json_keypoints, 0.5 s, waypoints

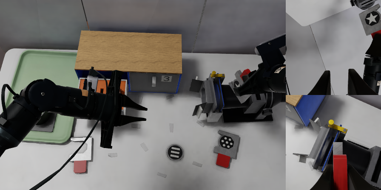R 369 -273 299, 50 23 -83, 45 -89 2, 11. L 231 7 362, 9 -85 -52, 93 -12 34, 17. Camera -17 -7 956, 44 1 -90, 3 -100 0
{"right": {"points": [308.6, -300.9, 399.1, 361.6, -259.2, 298.6, 375.5, -286.9, 299.2]}, "left": {"points": [220.8, 109.0, 424.6, 248.4, 5.2, 368.0, 213.9, 9.5, 355.4]}}

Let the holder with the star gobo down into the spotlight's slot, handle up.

{"right": {"points": [369.3, -365.4, 362.1, 427.3, -351.3, 257.5, 428.6, -371.2, 257.4]}, "left": {"points": [220.6, 108.9, 424.7, 248.5, 5.0, 368.1, 213.5, 9.4, 355.3]}}
